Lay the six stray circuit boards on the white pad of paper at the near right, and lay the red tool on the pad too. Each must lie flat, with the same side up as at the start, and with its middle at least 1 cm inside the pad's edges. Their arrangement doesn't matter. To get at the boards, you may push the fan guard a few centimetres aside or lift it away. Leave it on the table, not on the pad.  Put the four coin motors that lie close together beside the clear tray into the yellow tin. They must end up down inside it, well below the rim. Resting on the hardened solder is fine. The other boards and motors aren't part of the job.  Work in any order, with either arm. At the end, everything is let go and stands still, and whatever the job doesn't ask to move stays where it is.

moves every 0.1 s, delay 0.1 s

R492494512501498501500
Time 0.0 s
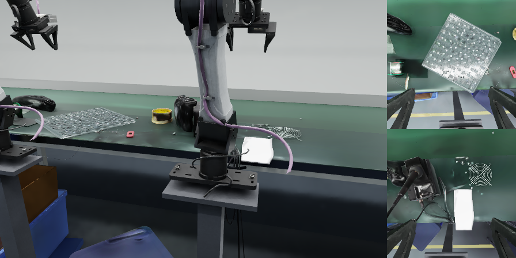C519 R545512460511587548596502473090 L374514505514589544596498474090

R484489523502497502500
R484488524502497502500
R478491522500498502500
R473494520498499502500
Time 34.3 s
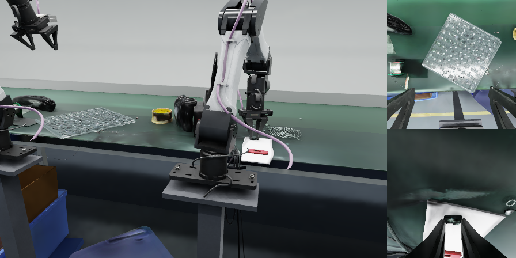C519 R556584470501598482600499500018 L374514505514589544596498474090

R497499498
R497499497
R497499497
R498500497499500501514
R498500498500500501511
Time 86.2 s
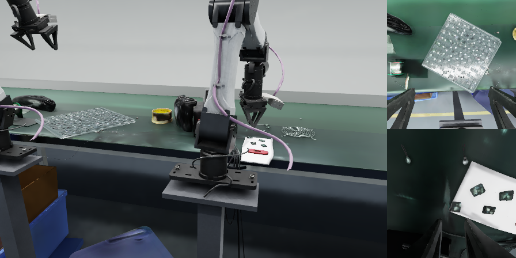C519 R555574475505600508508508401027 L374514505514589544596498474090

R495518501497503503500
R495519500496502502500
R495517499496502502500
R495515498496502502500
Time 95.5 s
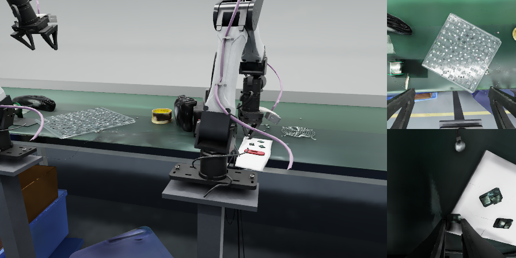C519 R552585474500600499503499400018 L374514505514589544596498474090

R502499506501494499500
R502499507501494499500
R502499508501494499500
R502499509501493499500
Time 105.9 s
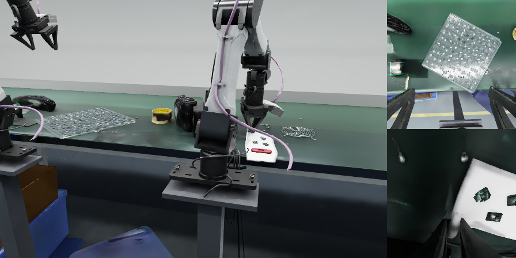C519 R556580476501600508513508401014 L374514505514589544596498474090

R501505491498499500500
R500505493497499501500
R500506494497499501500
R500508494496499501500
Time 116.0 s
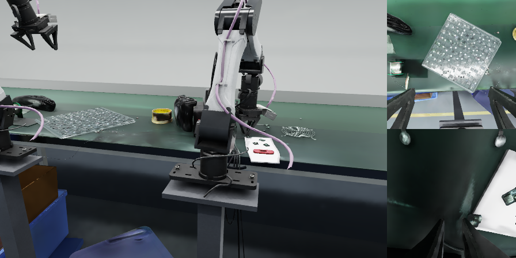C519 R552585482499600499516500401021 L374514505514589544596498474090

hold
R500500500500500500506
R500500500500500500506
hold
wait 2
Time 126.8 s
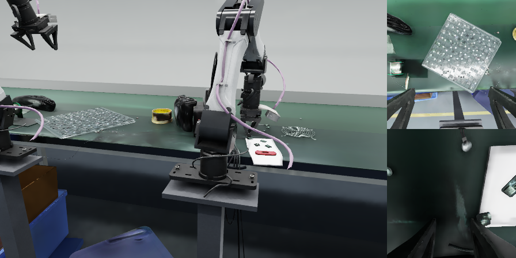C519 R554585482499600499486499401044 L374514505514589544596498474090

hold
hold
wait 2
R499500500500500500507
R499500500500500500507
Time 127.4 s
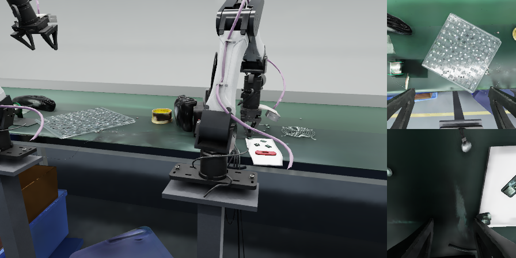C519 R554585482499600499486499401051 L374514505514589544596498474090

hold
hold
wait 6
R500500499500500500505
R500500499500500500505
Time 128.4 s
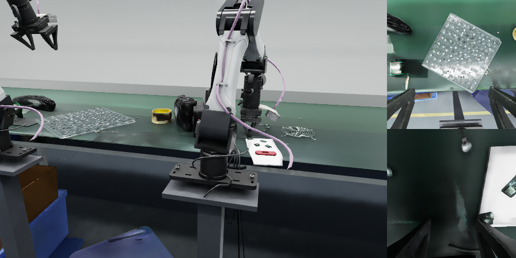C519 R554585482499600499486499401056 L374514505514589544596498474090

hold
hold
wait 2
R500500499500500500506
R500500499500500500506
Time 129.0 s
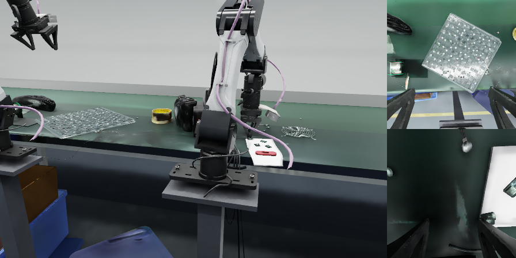C519 R554585482499600499486499401059 L374514505514589544596498474090

hold
hold
hold
hold
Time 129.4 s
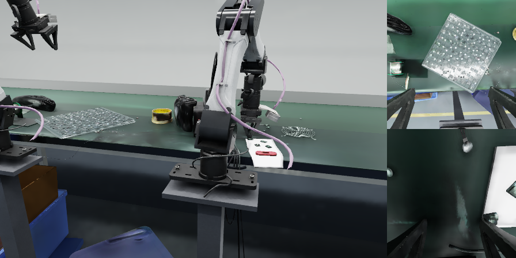C519 R554585482499600499486499401063 L374514505514589544596498474090

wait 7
R500498500
R500498500
R500498500
R500498500
hold
R500498501
R501498502
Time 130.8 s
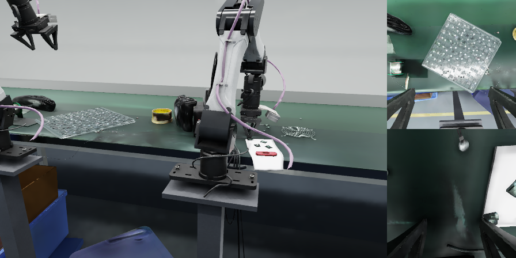C519 R554585481499600498486498401064 L374514505514589544596498474090

R501498503
R501498503
R501498503
R501499503
R501499503
R501499503
R501499503
R501499503
R502499503
R502499503
R501499503
R501499503
R501500502
R501500502
hold
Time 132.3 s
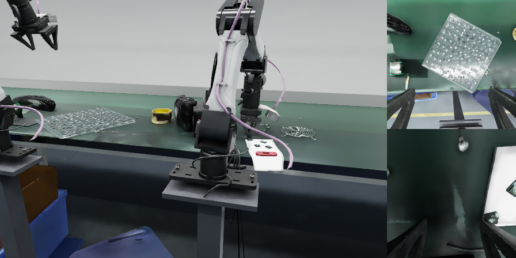C519 R554584481499600499486499401064 L374514505514589544596498474090

hold
hold
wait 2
R500500500500500500506
R500500500500500500506
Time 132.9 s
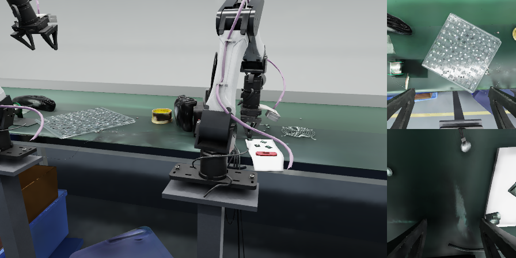C519 R554584481499600499486499401066 L374514505514589544596498474090

hold
hold
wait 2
R500500500500500500506
R500500500500500500506
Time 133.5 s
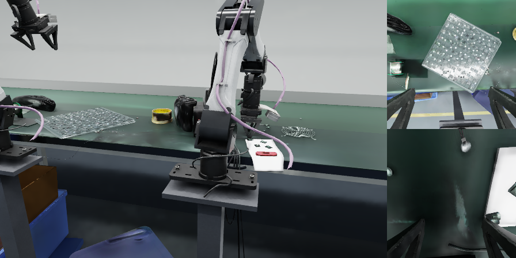C519 R554584482499600499486499401070 L374514505514589544596498474090

hold
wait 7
R501493501502500499500
R502486503504500498500
R501483496508500498486
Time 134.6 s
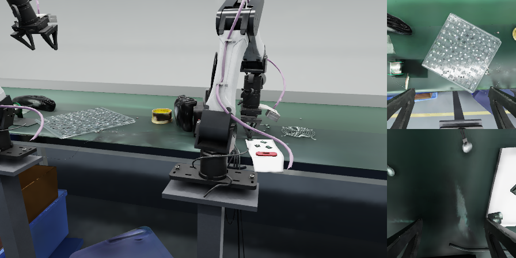C519 R554583482500600501486501401074 L374514505514589544596498474090

R500485488510500497486
R498493477507500498478
R499500476505499499485
R499504483503498500492
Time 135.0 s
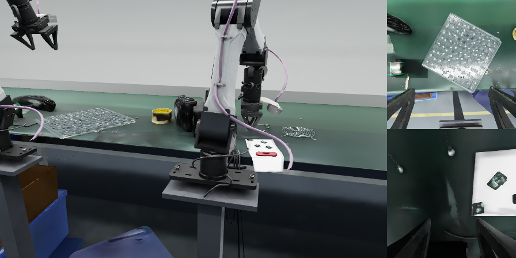C519 R554577477503600508485509402051 L374514505514589544596498474090

R499507486502498501491
R498508489501498501491
R497508488501498501495
R496508489
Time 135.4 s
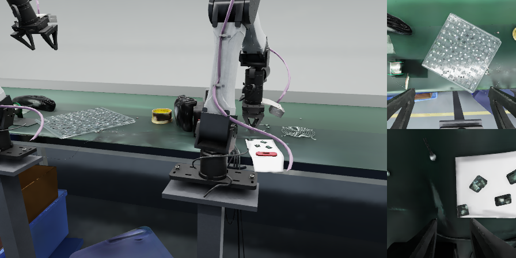C519 R554578472504600509485510402039 L374514505514589544596498474090

R497506493
R497508496500498502500
R497511498499498502500
R497514496497498503500
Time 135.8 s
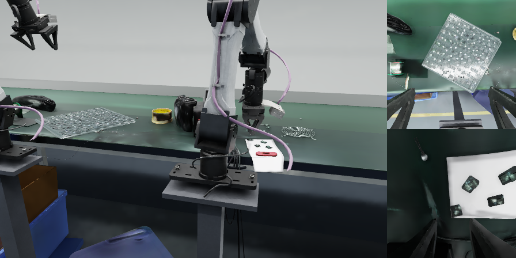C519 R554578470504599509485510402039 L374514505514589544596498474090

R496515496497498503500
R496517495496498504500
R496516495497499504500
R496515496497499503500
R496513497498499503500
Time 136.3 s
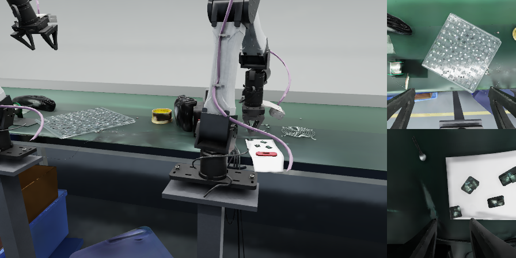C519 R554579470504600509485509401039 L374514505514589544596498474090

R496513497498499503500
R496513496498499503500
R496512496498499503500
R497508497
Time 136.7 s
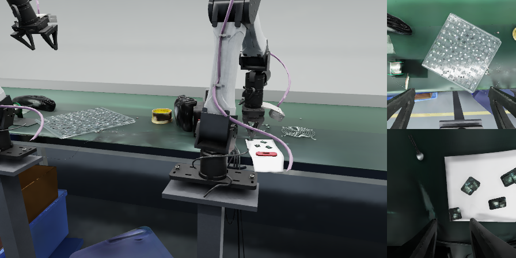C519 R554580469503600508486508401039 L374514505514589544596498474090

R499504499
hold
hold
hold
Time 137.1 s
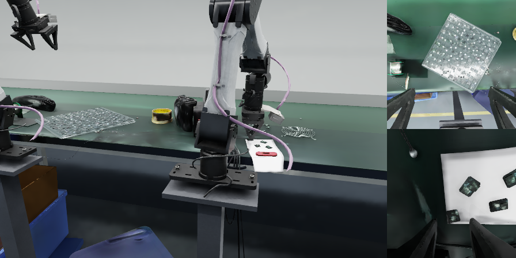C519 R553582469501600508486508401039 L374514505514589544596498474090

hold
R500503499498500500500
R500505498
R499507498497500501500
R499507498497500501500
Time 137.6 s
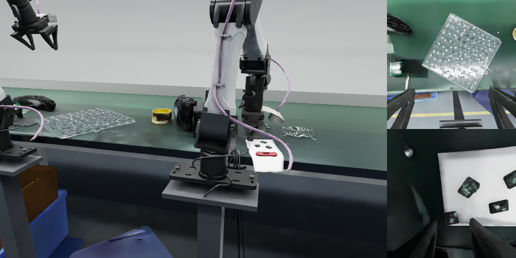C519 R553583469501600506486506401039 L374514505514589544596498474090

R500505498
R500504498498500501500
R499505498498500501500
R499507497497500501500
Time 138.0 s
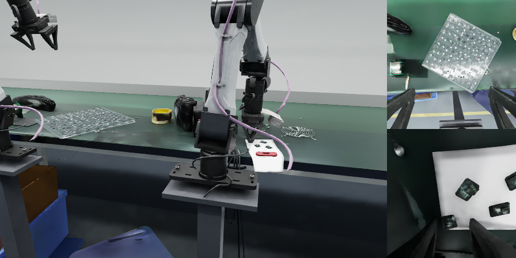C519 R553585468500600504486504401039 L374514505514589544596498474090

R500500500500500500500
hold
R500499500
R500498500
R500497500
R500496500
R500495500
R500494500
R500494500
R500494500
R500493500
R500494500
R500494500
R500494500
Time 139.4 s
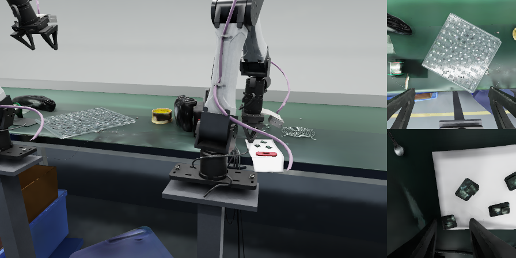C519 R553585468499600504486504401039 L374514505514589544596498474090

R500494501
R502495504
R502495504
R502497504
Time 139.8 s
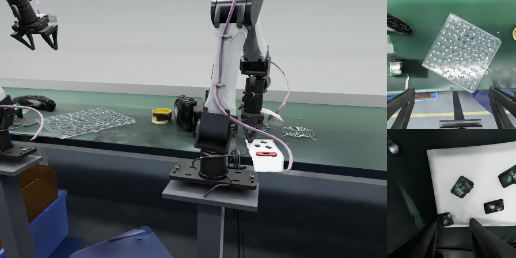C519 R552584467499600503486503401039 L374514505514589544596498474090

R501498503
R501500502
hold
hold
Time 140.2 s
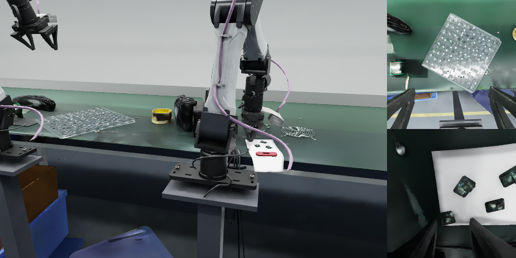C519 R552583468499600504486504401039 L374514505514589544596498474090

hold
R503501503502500499500
R504501505503500498500
R503503504501500499500
R501505501
R500507498
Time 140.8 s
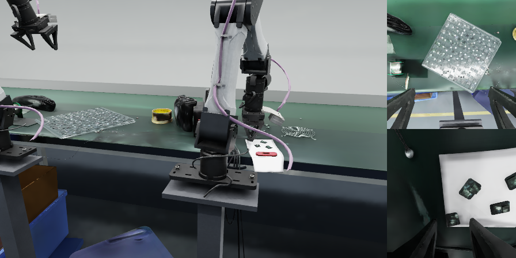C519 R553583469500600506486506401039 L374514505514589544596498474090

R500508497498500500500
R499509496
R498510495497500501500
R498510495496500501500
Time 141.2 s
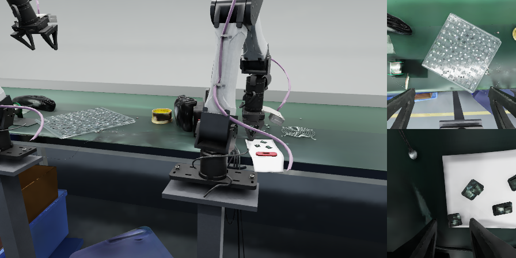C519 R554583470501600507486507401039 L374514505514589544596498474090

R498510494496500501500
R498510494496500501500
R498510494496500501500
R498510494496500501500
R498509495496500501500
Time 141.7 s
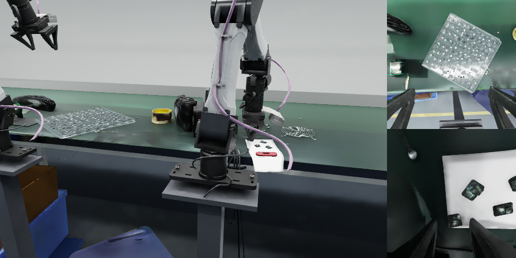C519 R554584469500600506486506401039 L374514505514589544596498474090

R499506496
R499503496
R500503496
R500503497
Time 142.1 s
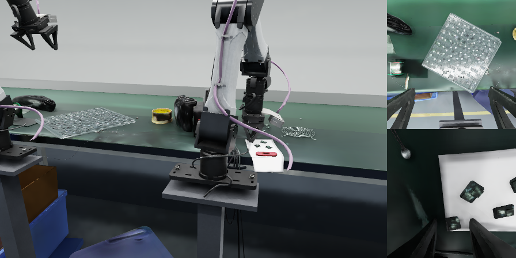C519 R553585469500600505486505401039 L374514505514589544596498474090

R500503497
R499503497
R500503497
R500503496
R500502498
R499502499
R499502501
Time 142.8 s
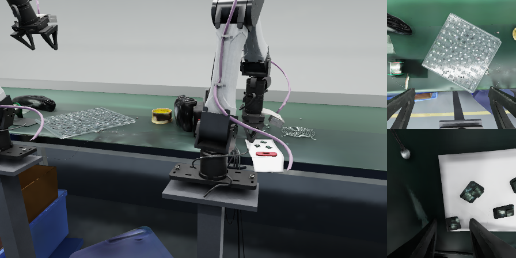C519 R553585469500600505486504401039 L374514505514589544596498474090

R499502502
R499502504
R498502506
R498502507
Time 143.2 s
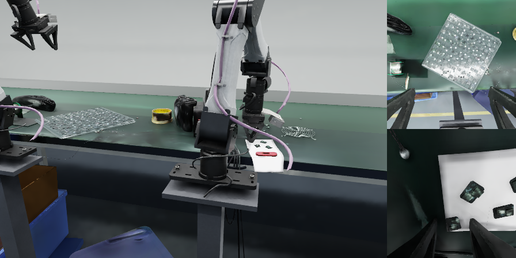C519 R553585469499600503486502401039 L374514505514589544596498474090

R497501509
R497501510
R496501511
R495501512503500501500
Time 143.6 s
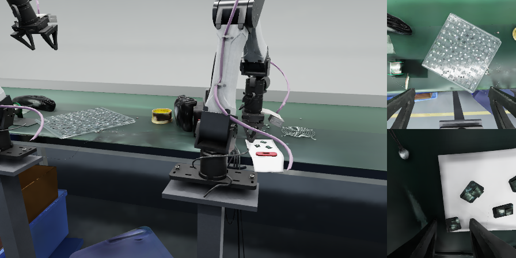C519 R553585469500600500486500401039 L374514505514589544596498474090

R495500513504500501500
R495500513504500501500
R495500513504500501500
R495500513504500501500
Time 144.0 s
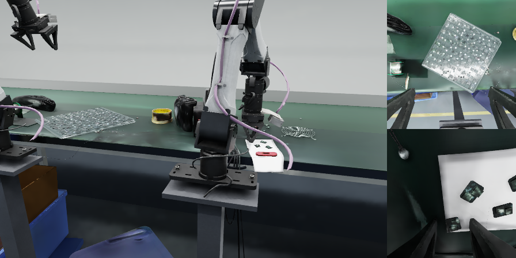C519 R553585469500600499486499401039 L374514505514589544596498474090

R495500513505500501500
R495500513505500501500
R495500513505500501500
R495500513505500501500
R495500513505500501500
R496500512505500501500
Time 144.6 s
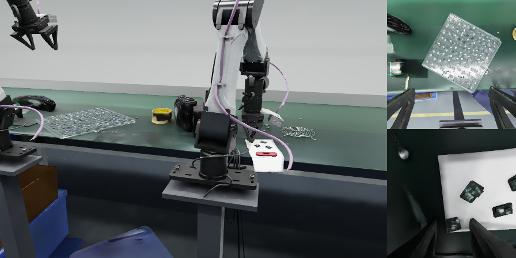C519 R553585469501600498486499401039 L374514505514589544596498474090

R496500512505500501500
R496500512505500501500
R496500512505500501500
R496499512505500501500
R496499512505500501500
R496498512505500501500
R496498512505500501500
R496498512505500501500
R496498512505500501500
R496498512505500502500
R496498512505500502500
R496498512505499502500
R496498512505499502500
R496498512505499502500
R497499508505499501500
R498500504505499502500
R499500503505499502500
R499500500505499502500
R500501497505500502500
R501501495505500502500
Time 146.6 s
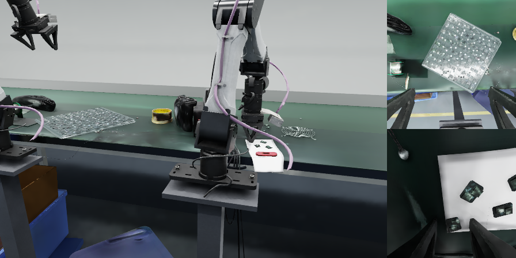C519 R553585469501600499485500401039 L374514505514589544596498474090

R500502494503499502500
R499502494502499502495
R499502492501499501495
R499502492501499501492
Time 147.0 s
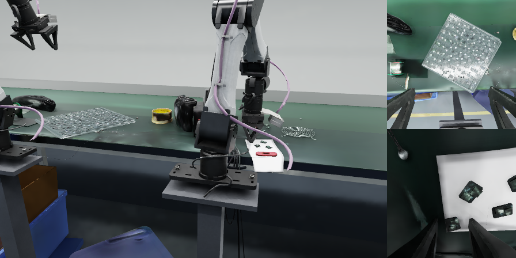C519 R553585469501600502485502401036 L374514505514589544596498474090

R499502492501499501494
R499502493
R499502495
R499502495
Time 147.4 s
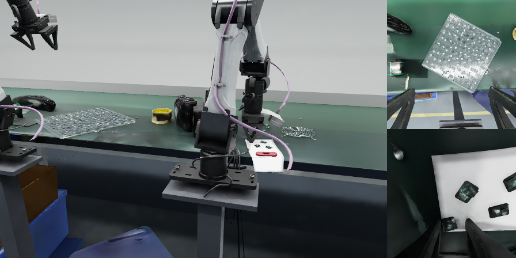C519 R553585468501600502485502401029 L374514505514589544596498474090

R499502495
R499502495
R499502495
R499502495
R499502495
R499501494503499501500
R499500494504499501500
R499500494504499501500
R499501495
